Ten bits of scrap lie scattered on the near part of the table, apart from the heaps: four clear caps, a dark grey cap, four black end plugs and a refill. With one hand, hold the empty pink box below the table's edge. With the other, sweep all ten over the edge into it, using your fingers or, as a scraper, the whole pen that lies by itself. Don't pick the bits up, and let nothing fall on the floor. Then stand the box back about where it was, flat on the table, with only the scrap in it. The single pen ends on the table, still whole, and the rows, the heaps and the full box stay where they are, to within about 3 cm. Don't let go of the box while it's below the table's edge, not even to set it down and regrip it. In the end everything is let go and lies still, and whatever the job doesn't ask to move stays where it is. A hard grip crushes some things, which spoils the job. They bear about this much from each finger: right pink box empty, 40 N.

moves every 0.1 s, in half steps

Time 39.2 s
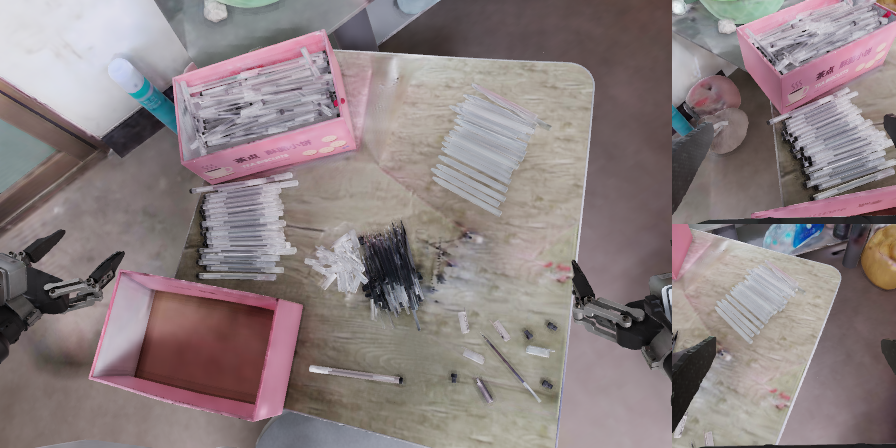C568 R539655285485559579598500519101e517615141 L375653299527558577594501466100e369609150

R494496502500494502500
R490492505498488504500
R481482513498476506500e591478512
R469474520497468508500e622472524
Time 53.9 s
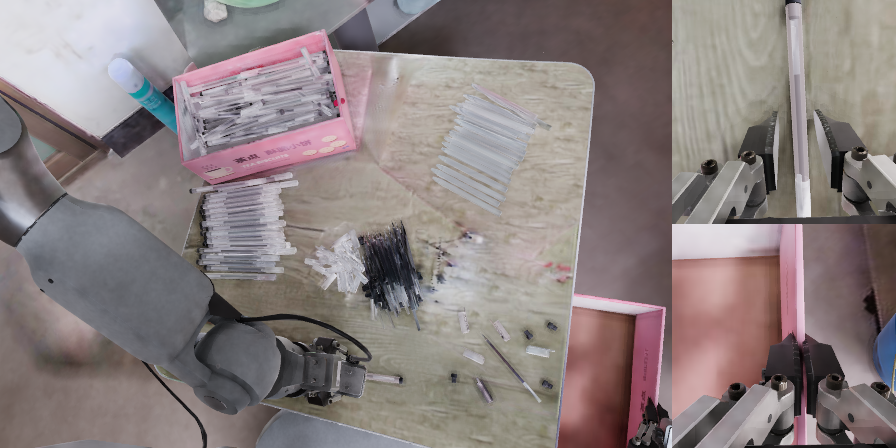C568 R564738242514575564598500478006e547603147 L453714252521598498487501401023e384583303

L504498498
hold
hold
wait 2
L500502498500498498495
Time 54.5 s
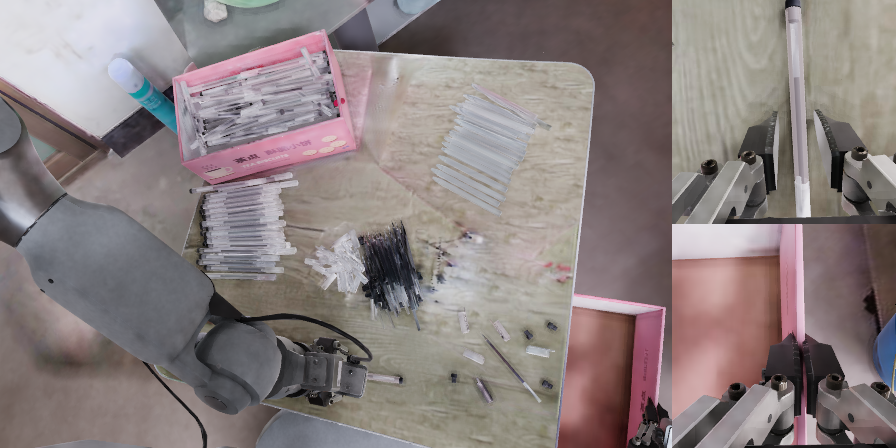C568 R564738242514575564598500478006e547603147 L454713252521598498487501401022e383584303

L500504498500498498495
L498504498500500500493
L498506498498500502495e516494505
L498504500500500500483e514492505
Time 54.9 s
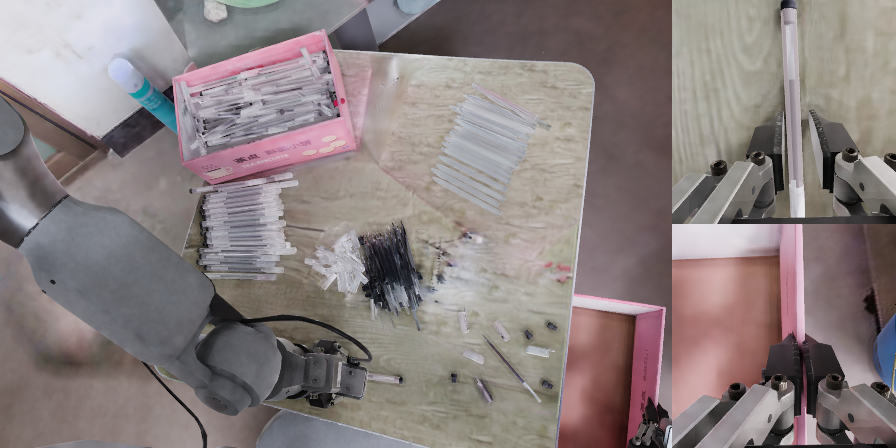C568 R564738242514575564598500478006e547603147 L454714252522598497488500401013e384584303

L498502504502500500484
L496502502500500502491
L498502500500500502493
L498500500500502500493
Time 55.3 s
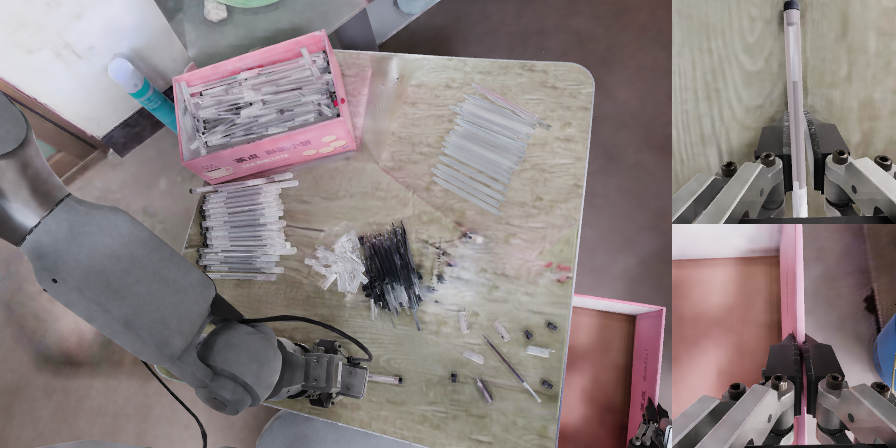C568 R564738242514575564598500478006e547603147 L454714252521598497487500401009e385583303

L498500502500500500493
L496492502
L498482502
L506470504498490500493
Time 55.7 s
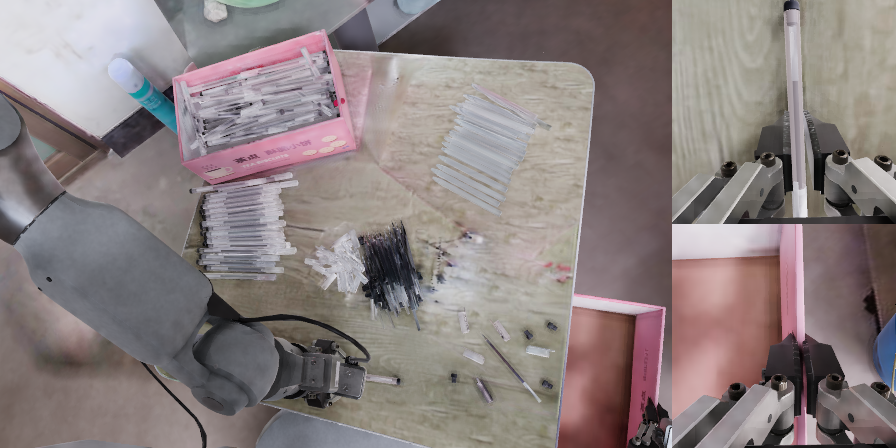C568 R564738242514575564598500478006e547603147 L453713252521598497488500401009e384582304

L516464507496482500493
L533474512494466498493
L543486517492452499493
L549496515488444497492e483544485
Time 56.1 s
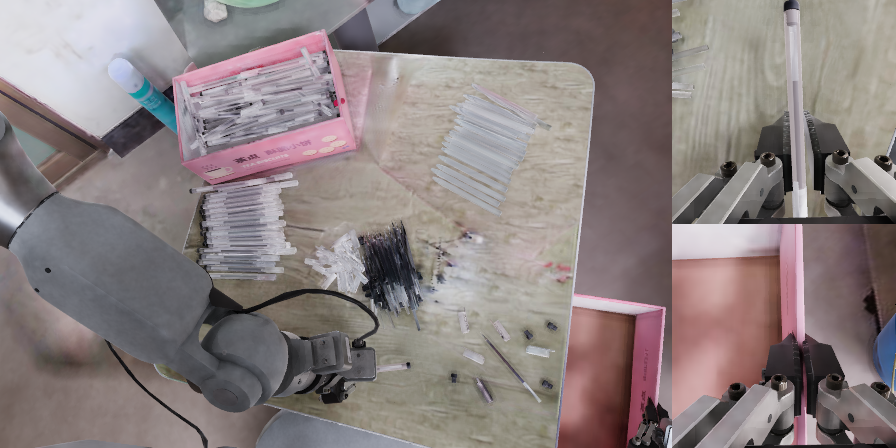C568 R564738242514575564598500478006e547603147 L458708253521598497511495401009e380585302

L553498517488442495492e483548483
L551500519490442495493
L549500517490442495492
L549500517489444493492
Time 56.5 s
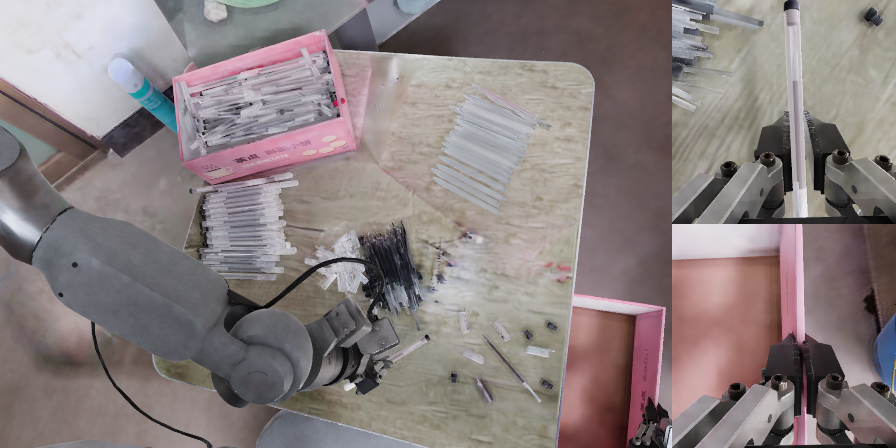C568 R564738242514575564598500478006e547603147 L469707257526597499554485417009e377596297

L549500517489444493492e477574459
L547502517489442491492e479580453
L549502513489440489492
L547500513491442491492
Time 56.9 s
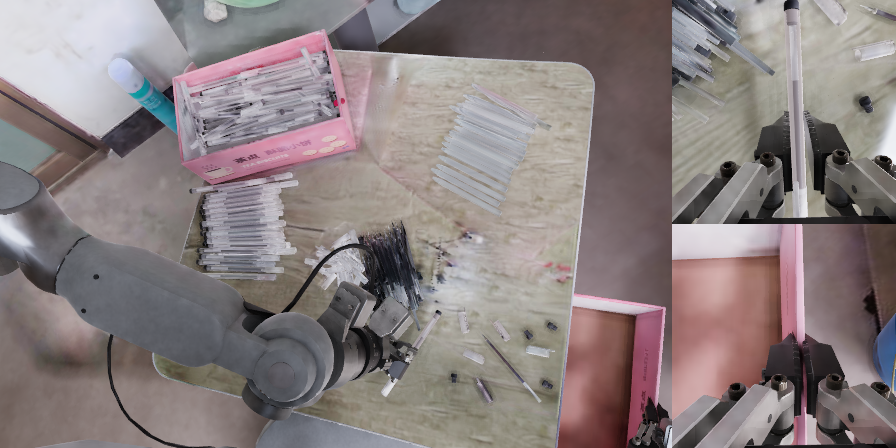C568 R564738242514575564598500478006e547603147 L477708261531595504579477443009e374608291

L549500513493442490492
L545504507495452490492e509570449
L536510504495460490492e507566447
L522520501496474494492
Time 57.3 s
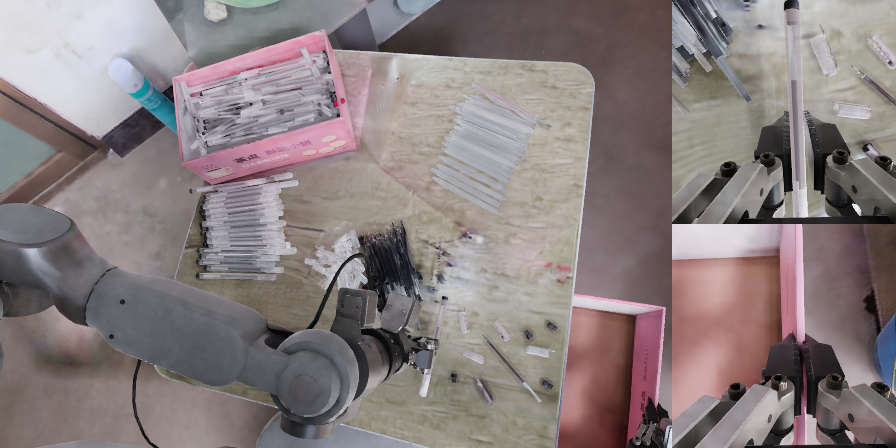C568 R564738242514575564598500478006e547603147 L486709263534593513592469476009e375621282

L510528501498488498492
L504524502
L502518500
L502508498e499510488
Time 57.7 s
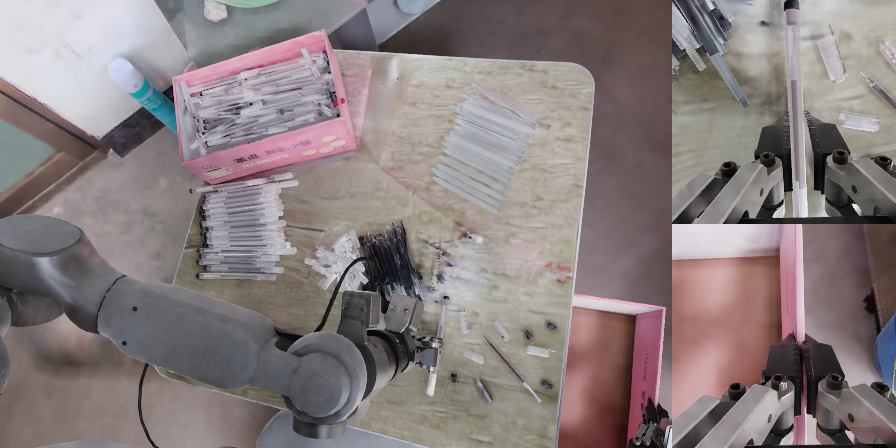C568 R564738242514575564598500478006e547603147 L487712264535593514593469479009e376623280

L500504498e497508490
hold
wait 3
L502502500
L506502502
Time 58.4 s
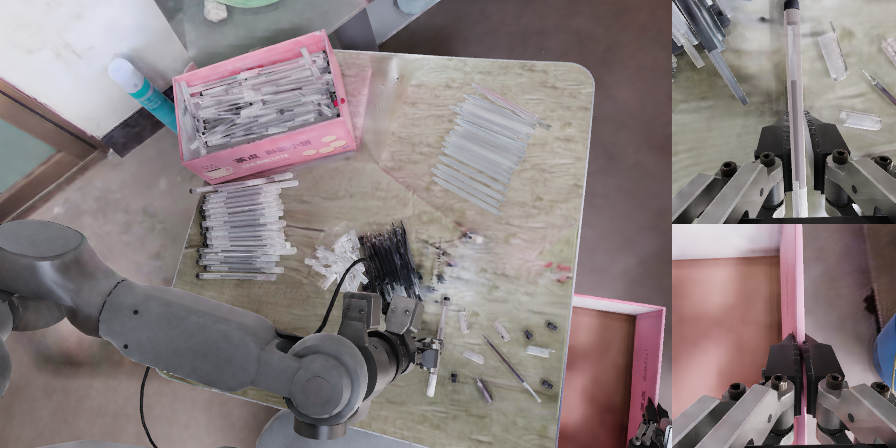C568 R564738242514575564598500478006e547603147 L487713264534593514593469479009e376625278

L518504499
L528504498
L542502493500500496492
L548502491e529528478
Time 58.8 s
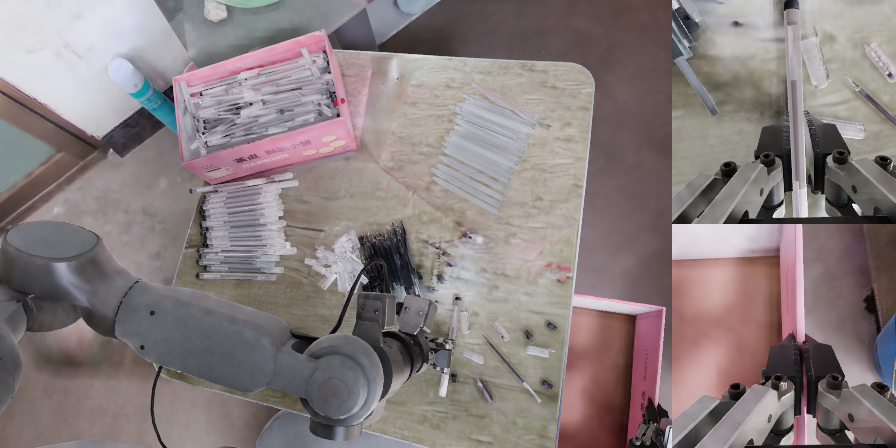C568 R564738242514575564598500478006e547603147 L493714264535592514592468479009e381627278

L555500486500500494492e532534472
L557500484498498494492
L557500486498500494492
L557498488
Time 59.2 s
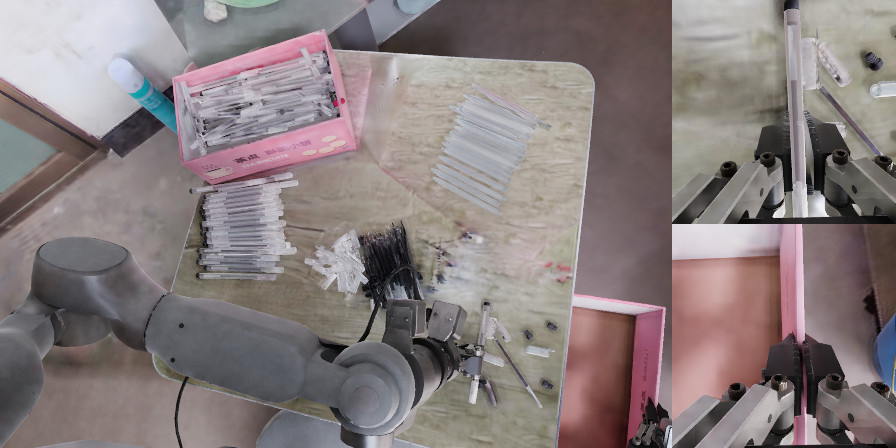C568 R564738242514575564598500478006e547603147 L504714261539591514591465480009e388632273

L555500488498500494492e534528470
L557498486498500494492e530532462
L553500484497498492492
L555498486497498490492
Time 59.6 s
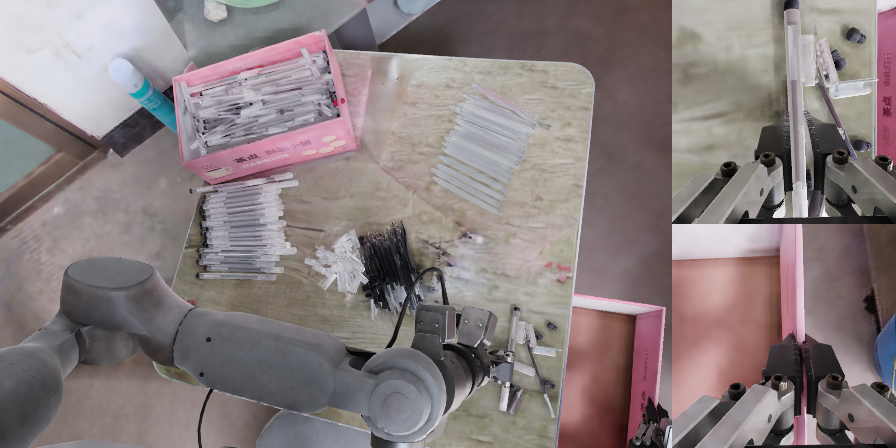C568 R564738242514575564598500478006e547603147 L514713259543590513589460480009e393636268

L549500489497500488492
L549498489497500486492e508522467
L549500489497500484492e505524460
L549500485495498484492
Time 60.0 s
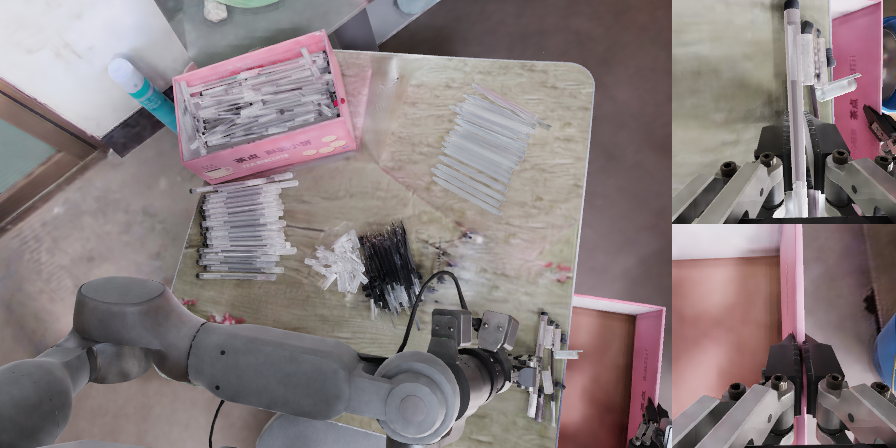C568 R564738242514575564598500478006e547603147 L524713257552585511585451481009e396640263

L547500489495500486492
L545498489497500486492
L534498492497500490492e508514473
L522500493498500494492e504514472
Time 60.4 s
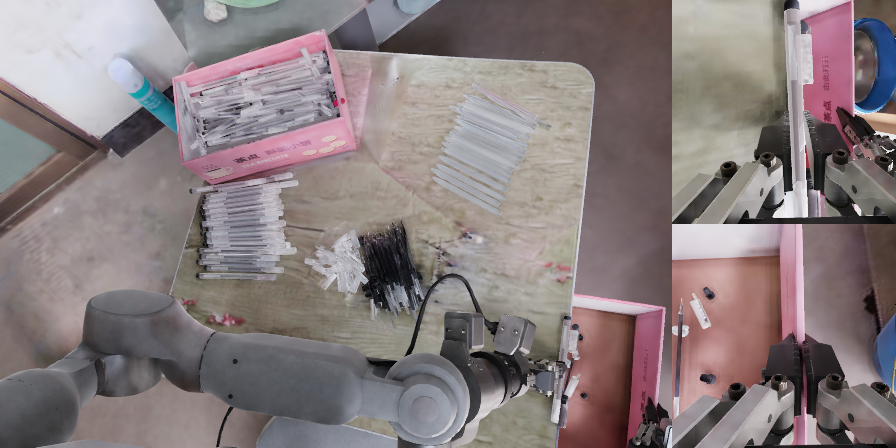C568 R564738242514575564598500478006e547603147 L531713255558581509581444482009e397642260

L512494497
L504488500
L486478503500500504492
L468472506503500508492
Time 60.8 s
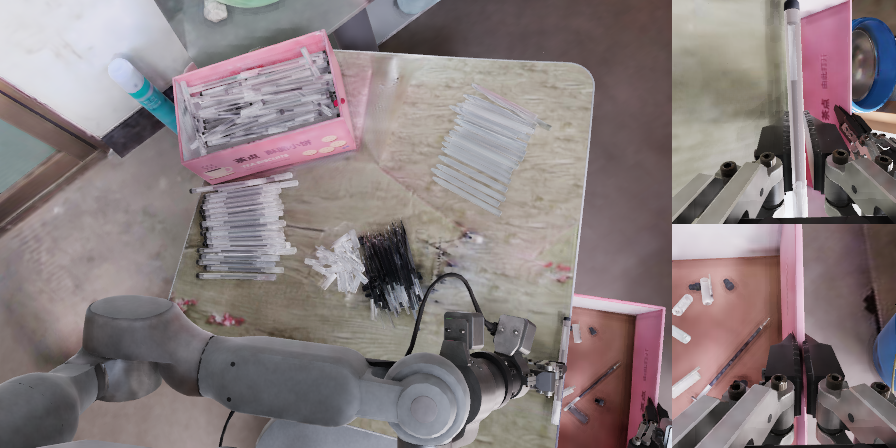C568 R564738242514575564598500478006e547603147 L531712255557582509581445482009e397642258

L443470514505500514492e472498502
L425470517505500520492e466498500
L411476516503500520492
L407480514503500518492
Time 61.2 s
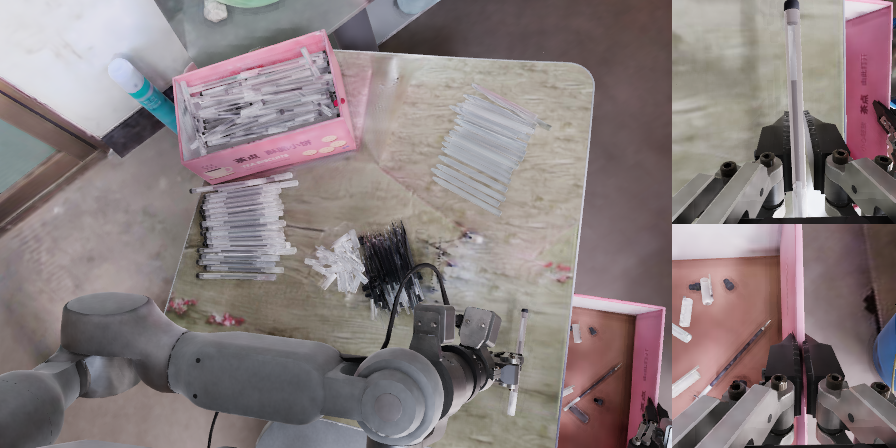C568 R564738242514575564598500478006e547603147 L513708258544589512589459481009e389641259

L397490517505500518492
L397490515505502518492e435490492
L398494511505502516492e437492488
L406494508503500514492
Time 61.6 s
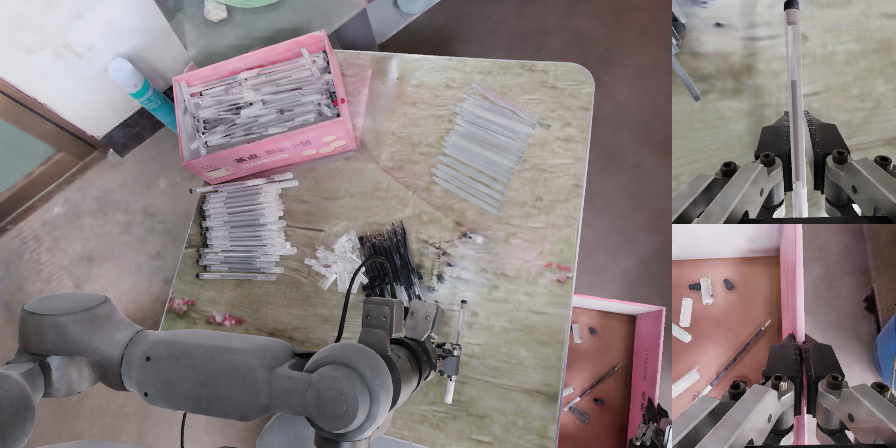C568 R564738242514575564598500478006e547603147 L494707262533593515593470479009e378639259

L434496504501500510492
L460496505500500506492
L482496501
L494498500
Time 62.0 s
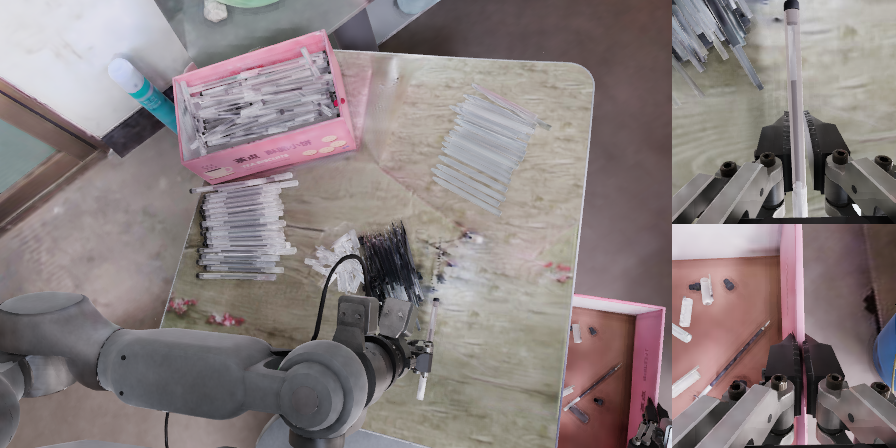C568 R564738242514575564598500478006e547603147 L483707263528595516595475480009e372637260

L502498498
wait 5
L496498496500508502492
L490498495502516502492
L478500493502532504492
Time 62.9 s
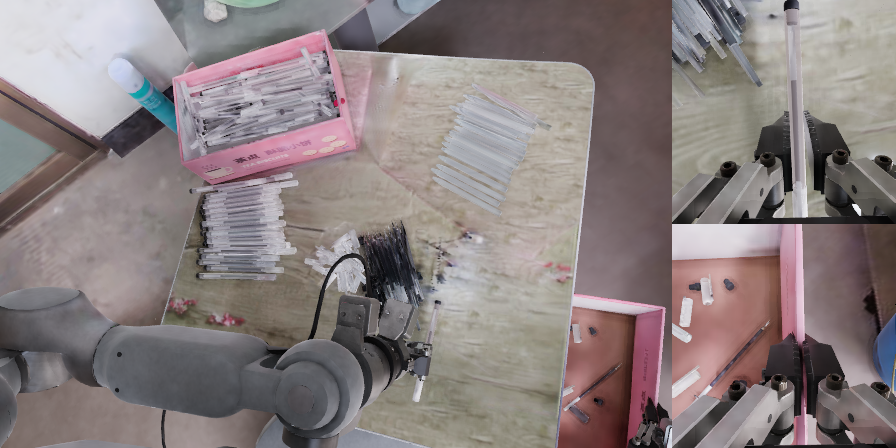C568 R564738242514575564598500478006e547604146 L482707261529595513593476471009e370635262

Re479506491 L465504490503546508492
Re475508490 L460502495507552508492
L457500493507554508492
L455500491507554508492
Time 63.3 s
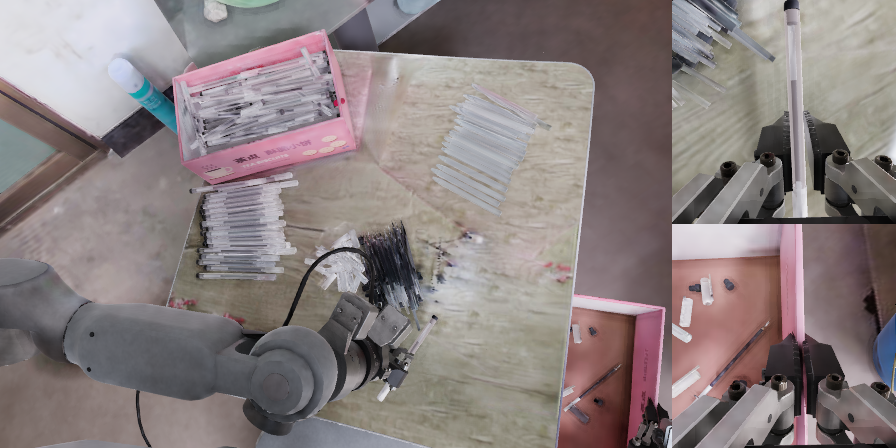C568 R564738242514575564598500478006e544604145 L475707259527596506576482438009e364627270

L457500491509554507492
L455502491511556507492e486434559
L455502489508556505492e492428567
Re484506493 L454502495510556505492
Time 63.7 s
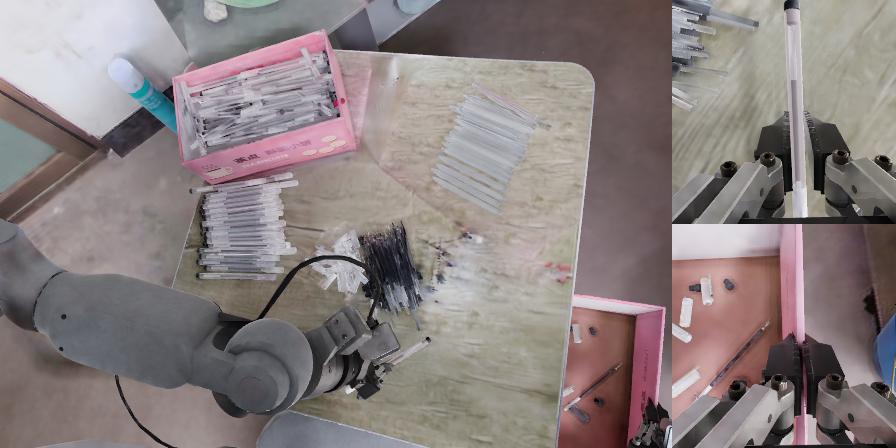C568 R564738242514575564598500478006e544605145 L467707256525597501546489412009e362614280

Re482506493 L451502493510556505492
R510500499 L453502489510556503492e519410569
R518498497 L453502491510556503492e533400574
R539500489 L455506493510552503492
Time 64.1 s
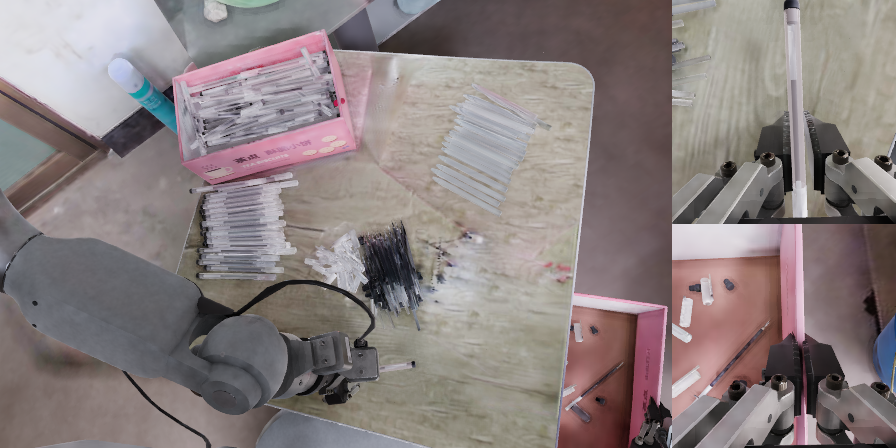C568 R565737243514575565598501478006e543605145 L459708253524597498509496400009e365599292

R555502484 L457508493510548503492
R565504480 L467518492506532502492e538448536
R563502482 L482524495504520502492e548460533
R549502487 L488526503502510502492
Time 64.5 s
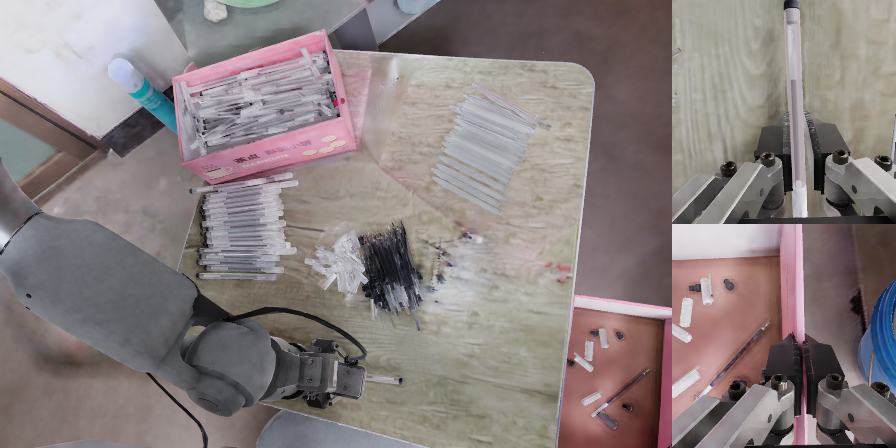C568 R576737240514575565598501478006e546604146 L454711251522597497488500401009e372590298

R535502490 L494524504
R516486493 L498518504e539484517
R508472495 L500512500e550476523
R502436498 L496504504502502502520
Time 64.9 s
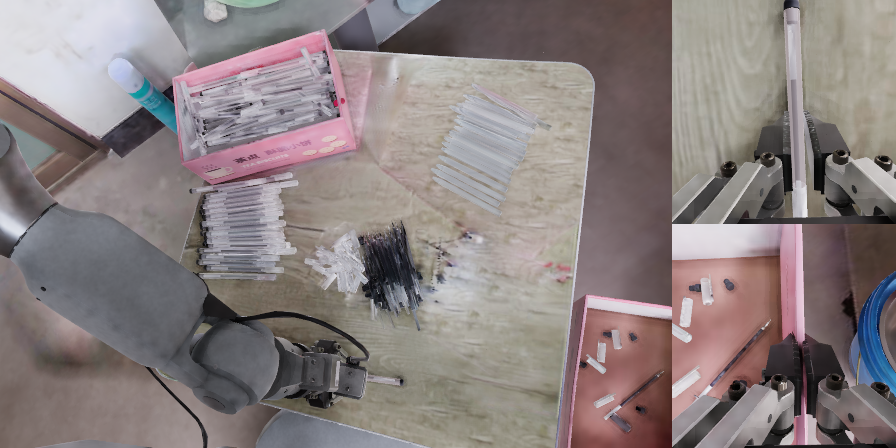C568 R579735239514575565598500478006e547602146 L454713251523597496487499401009e377587301

R502408498e498428464 L496504506502500502520
R500376500e495404458 L500502502502500500517e529482510
R498362502 L500500500500500500506e533480512
R496356502 L498492502
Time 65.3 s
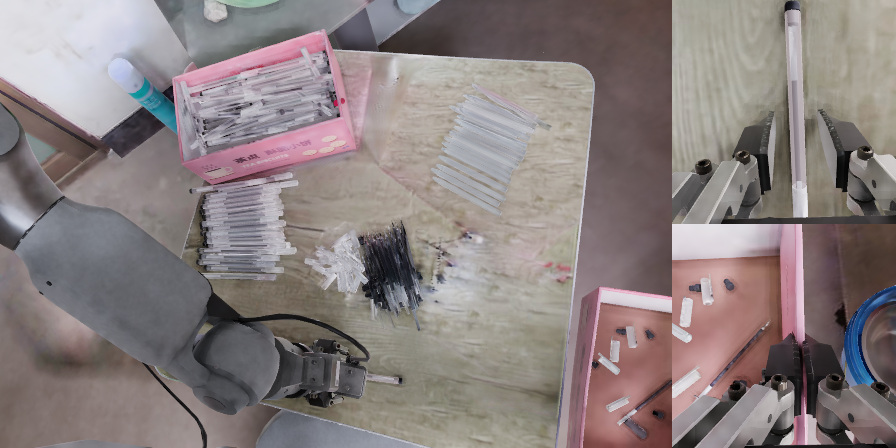C568 R579714239514575564597501477006e547585138 L454714252522597497488500401027e382585303

R498354502 L498484502
R486368507500494500495 L500466502500500498500
R473382514500488500495 L499450508498498496500e488450507
R444416530500474500495 L495440520493492486500e456430501
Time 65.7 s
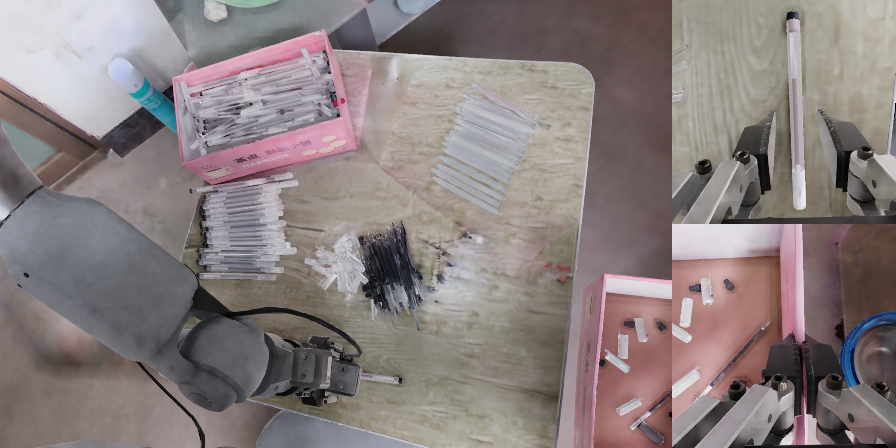C568 R576686241510575565599500484006e546564135 L454706252525597495489498401027e378577303

R421444543500464498495 L488438533491488479500
R396476557498452500495 L471444552488480471500
R380492566498446502495e582484557 L468446562486474465500
R376498570500442502495e597494572 L455450575485472461500
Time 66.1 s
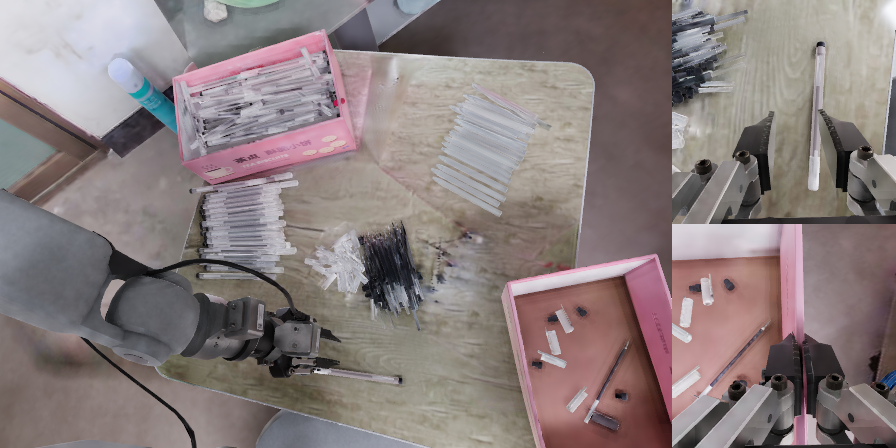C568 R555681253488575565598500518006e556559142 L450694261548587490501489401027e355564294

R374500566500442500495 L451448581487472457500
R374500562500442500495 L440448592491472458500e360478381
R372498565500442502495 L434446595493472458500e380494378
R372498565500444502495e597516632 L428440599495474460500
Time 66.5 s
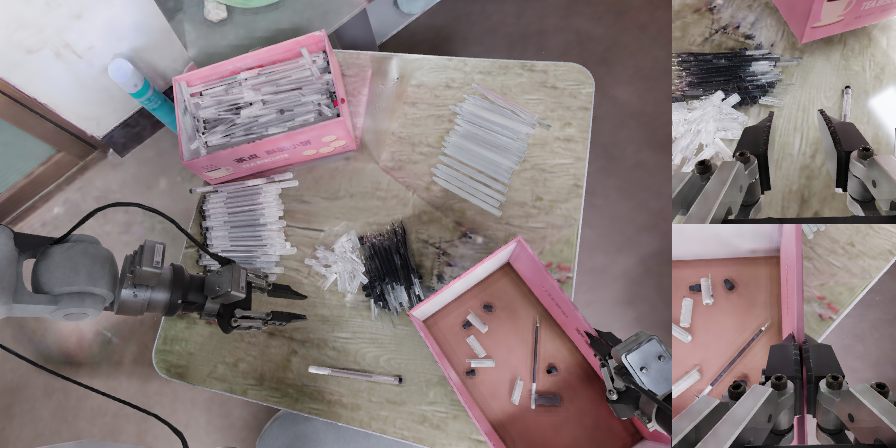C568 R533681264466576556586500552006e572561157 L442683275572569494512479403027e332559275

R372498563500446502495e592514656 L422440599497478462500
R369500555500448502495 L419442602500482468500
R373500550500452500495 L414446600500486474500
R375500544500456500495 L414444600503490478500e470512444
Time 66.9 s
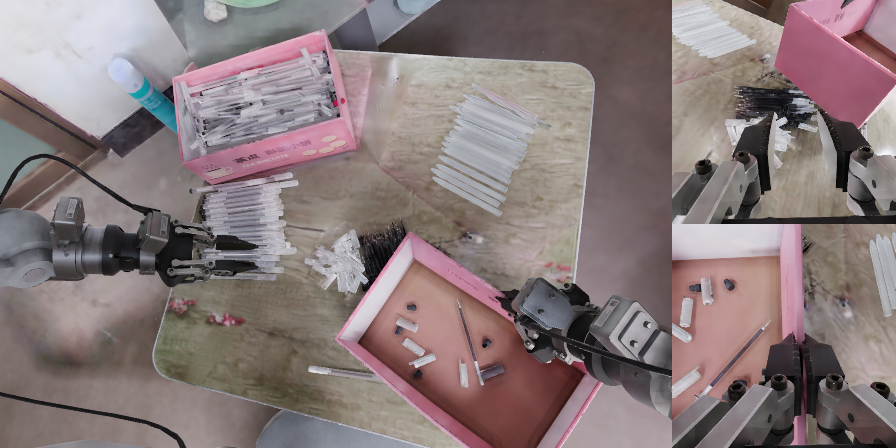C568 R508681276448575540561501579006e588565190 L428670292587549501517472406027e322558260

R374500538500460500495 L412444600503492482500e477516455
R372502533500464500495 L410448600501492486500
R372504529500468500495 L410450598501496488500
R369504523500474500495e467542644 L418458588503498492500
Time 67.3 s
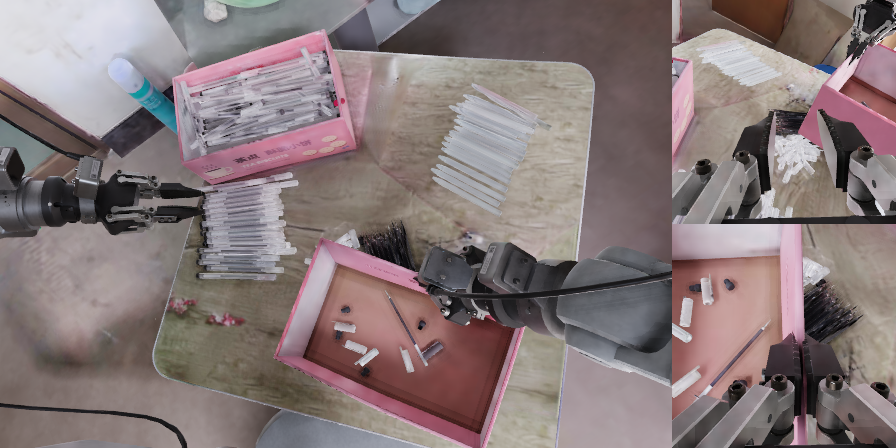C568 R481680283439575525539501592006e588565230 L412657310593537503516469406027e319560255

R367506519500476498495e458558623 L427468577e502512506
R361502515500482500495 L451478551500500500500e500512502
R357500513500486502495 L466484538
R360502505498488502495 L483494517
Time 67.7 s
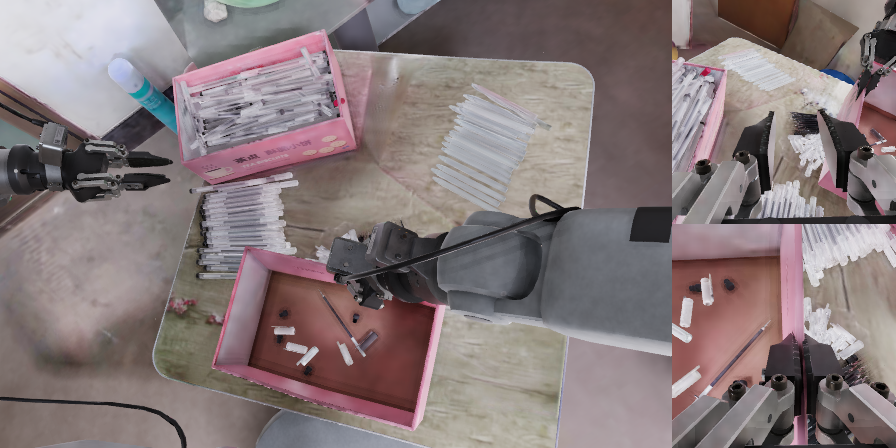C568 R450680287436575516525501597006e576577257 L401652321593536504516469406027e320562256

R362504503500490500495e420574589 L495500508
R362502503e415582576
R358500499498498502495
R357500495
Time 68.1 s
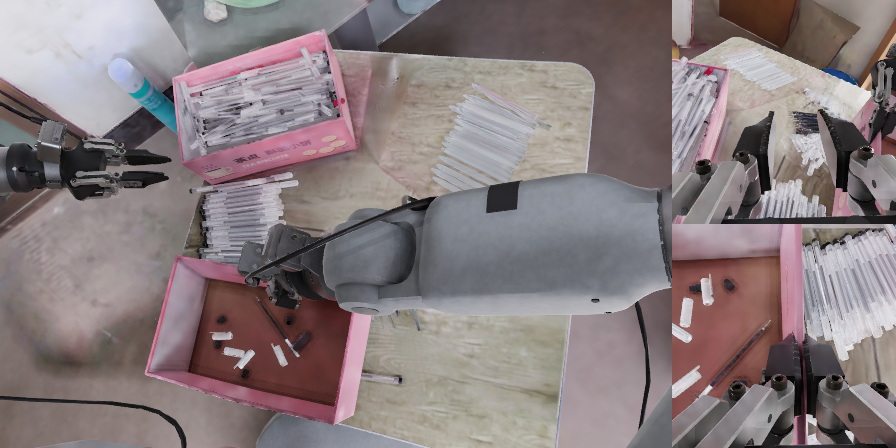C568 R422680287436576513521501598006e557591274 L401652321593536504516469406027e320562257

R360502499
R371508496
R382512498
R418530501
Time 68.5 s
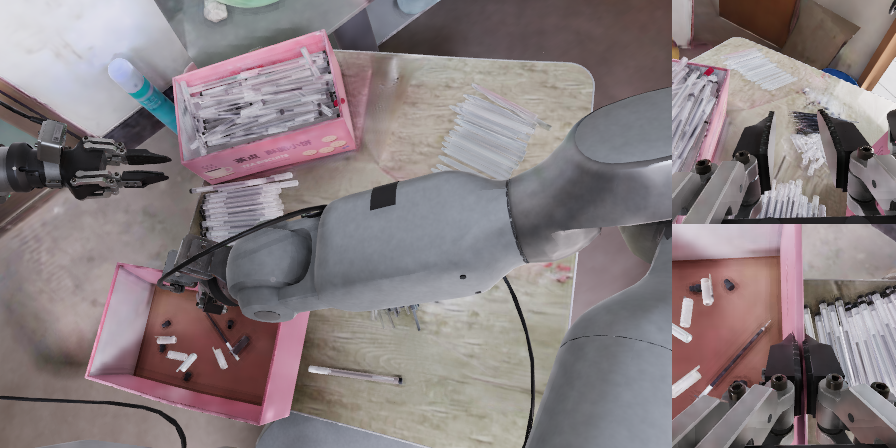C568 R398681285435575513520501598006e536601283 L401652322593536504516469406027e320562257

R442540502
R476552506e461510511
R492552501e474504508
R506544504
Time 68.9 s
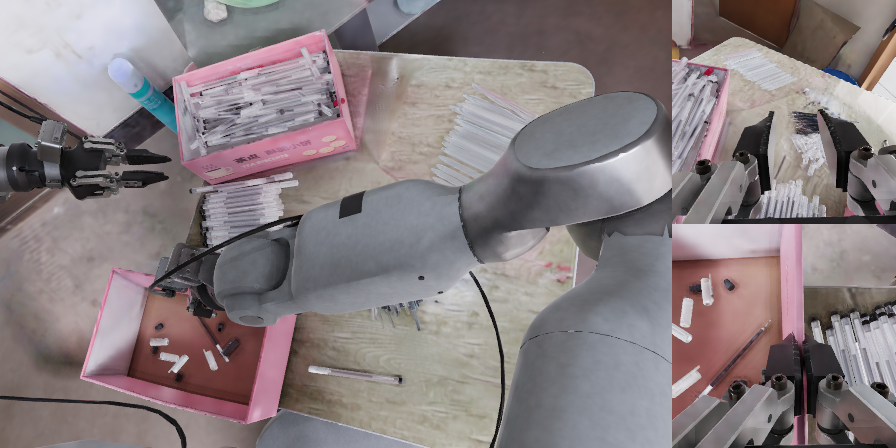C568 R392690286435575513521501598006e528604285 L401652322593536504516469406027e320562257

R504532504
R500520498
R500514496
R500508498
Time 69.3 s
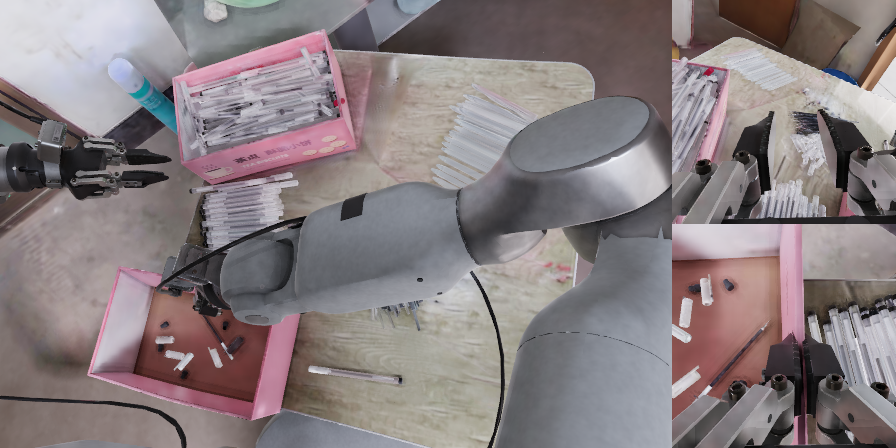C568 R392692286435575513521501598006e528605285 L401652322593536504516469406027e320562257

R500508496
R500506496
R502506496
R502506498
R502506498
R502506498
R502506498
R502506498
R502506498
R500504498
R500504498
R502504498
R502504498
R502504496500498500531
R502504498500498500531
R500502500500500500525
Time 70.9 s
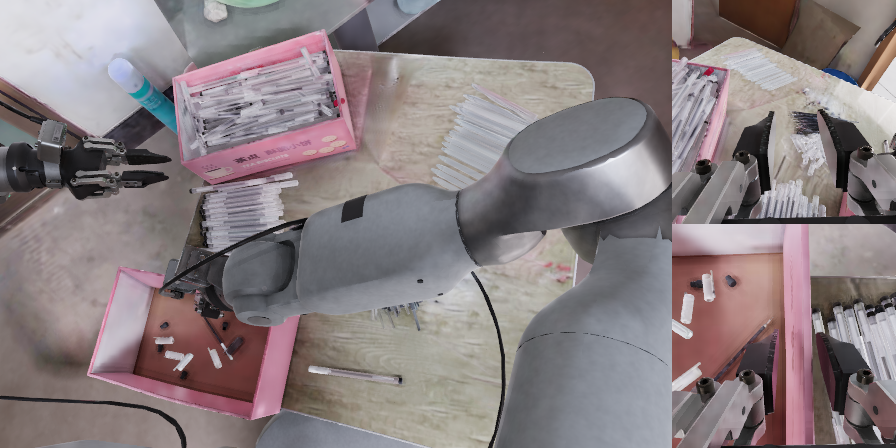C568 R392693286435575513520501598031e528605285 L401652322593536504516469406027e320562257

R498498504500500500508
hold
R498498502
R500496504
R502490504
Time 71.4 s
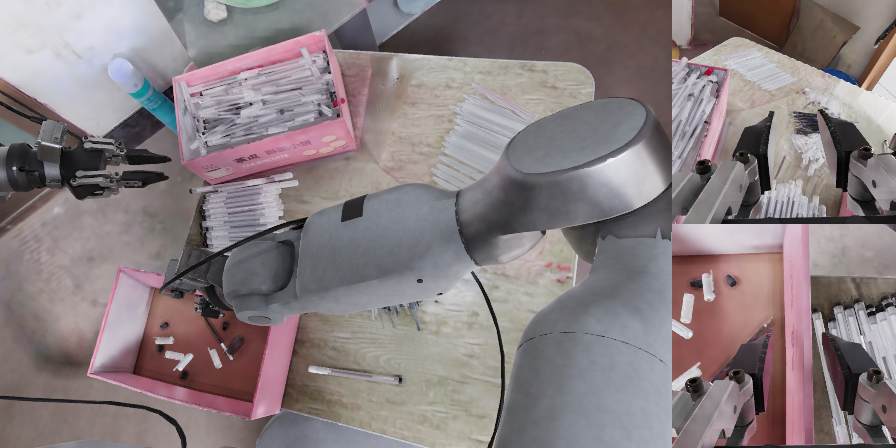C568 R393694286435575512520501598034e528605285 L401652322593536504516469406027e320562257

R504482502
R510464501
R514448501
R524434500
